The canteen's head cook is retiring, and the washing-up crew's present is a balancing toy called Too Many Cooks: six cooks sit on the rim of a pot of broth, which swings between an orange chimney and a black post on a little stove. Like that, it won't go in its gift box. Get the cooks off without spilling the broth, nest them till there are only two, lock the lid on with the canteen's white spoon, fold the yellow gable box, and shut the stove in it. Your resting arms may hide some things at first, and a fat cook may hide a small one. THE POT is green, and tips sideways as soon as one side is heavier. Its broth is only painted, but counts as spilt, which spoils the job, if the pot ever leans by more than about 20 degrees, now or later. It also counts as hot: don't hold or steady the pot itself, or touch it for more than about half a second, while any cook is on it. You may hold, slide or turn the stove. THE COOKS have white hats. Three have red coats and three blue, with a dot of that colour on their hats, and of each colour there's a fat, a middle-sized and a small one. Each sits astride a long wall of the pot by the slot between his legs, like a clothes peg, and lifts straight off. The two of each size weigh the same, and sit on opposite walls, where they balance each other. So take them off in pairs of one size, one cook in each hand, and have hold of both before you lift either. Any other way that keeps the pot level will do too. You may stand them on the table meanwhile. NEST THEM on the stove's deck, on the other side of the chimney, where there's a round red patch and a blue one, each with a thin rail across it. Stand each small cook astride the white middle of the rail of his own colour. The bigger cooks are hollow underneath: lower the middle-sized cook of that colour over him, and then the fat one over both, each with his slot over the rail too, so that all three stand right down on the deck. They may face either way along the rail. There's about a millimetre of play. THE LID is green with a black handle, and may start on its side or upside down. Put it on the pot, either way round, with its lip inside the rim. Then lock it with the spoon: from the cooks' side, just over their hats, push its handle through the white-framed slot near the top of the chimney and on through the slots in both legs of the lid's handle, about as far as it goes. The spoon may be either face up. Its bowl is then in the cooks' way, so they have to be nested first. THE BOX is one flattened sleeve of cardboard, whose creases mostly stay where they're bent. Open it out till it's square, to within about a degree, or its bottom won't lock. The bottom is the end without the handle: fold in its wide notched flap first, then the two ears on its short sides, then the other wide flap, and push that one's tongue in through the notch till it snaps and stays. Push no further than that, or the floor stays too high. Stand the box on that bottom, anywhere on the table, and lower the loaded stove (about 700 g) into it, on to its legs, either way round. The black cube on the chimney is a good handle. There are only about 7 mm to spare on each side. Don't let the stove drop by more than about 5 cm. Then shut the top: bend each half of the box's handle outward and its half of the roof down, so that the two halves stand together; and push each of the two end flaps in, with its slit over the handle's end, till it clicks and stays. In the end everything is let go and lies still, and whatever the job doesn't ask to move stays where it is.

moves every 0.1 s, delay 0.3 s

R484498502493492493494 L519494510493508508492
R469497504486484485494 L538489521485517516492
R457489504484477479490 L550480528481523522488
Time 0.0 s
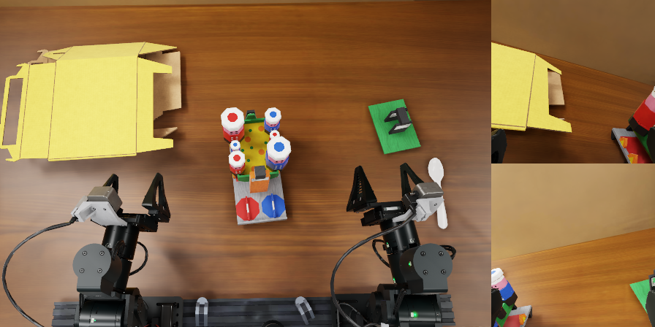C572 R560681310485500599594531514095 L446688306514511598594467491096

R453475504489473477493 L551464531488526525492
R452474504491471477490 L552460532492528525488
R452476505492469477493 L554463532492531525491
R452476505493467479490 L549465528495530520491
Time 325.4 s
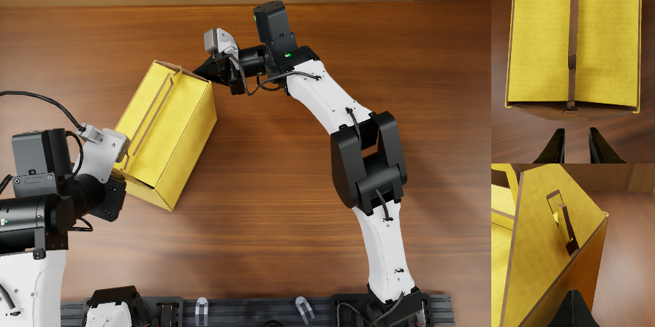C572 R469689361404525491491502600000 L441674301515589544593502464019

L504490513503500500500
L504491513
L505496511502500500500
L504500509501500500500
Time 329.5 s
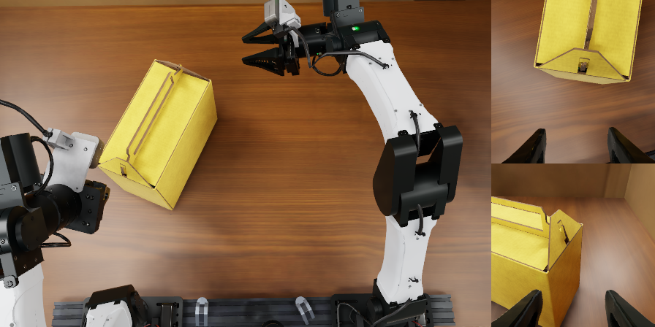C572 R495670364403524501501501600043 L437660292509589544597503474043

R500504500
R500504500
R500503500
R500502500
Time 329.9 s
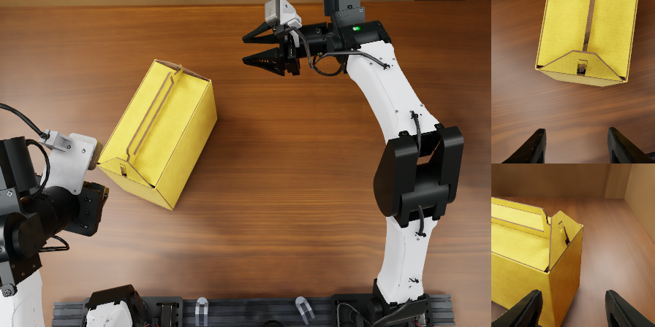C572 R496670364403524501501501600043 L437659292510588546596503474043

hold
hold
hold
hold
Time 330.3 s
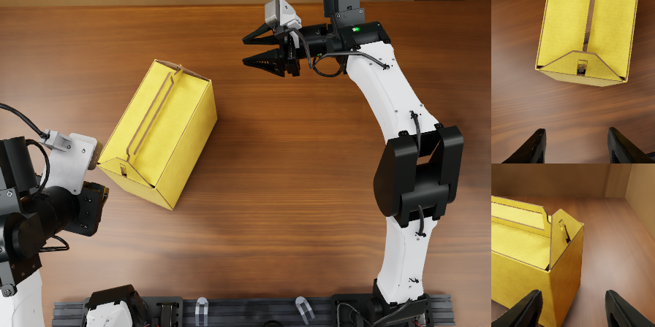C572 R496670364403524501501502600043 L437659292510588546596503474043

hold
hold
hold
hold
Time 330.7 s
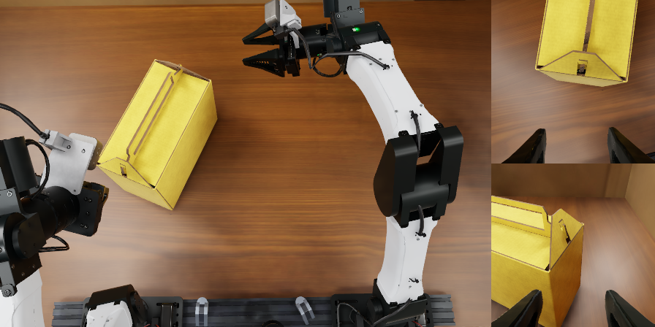C572 R496670364403524501501502600043 L437659292510588546597503474043

hold
hold
hold
hold
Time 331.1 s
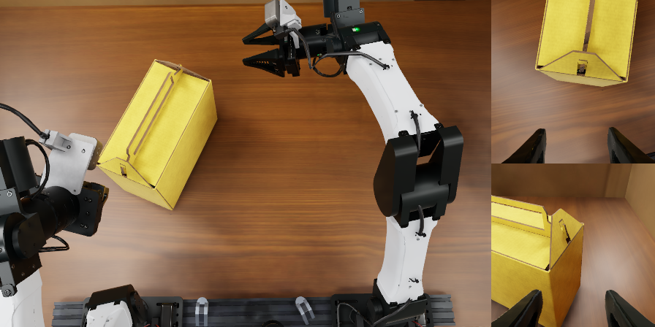C572 R496670364403524501501502600043 L437659292510588546597503474043

done
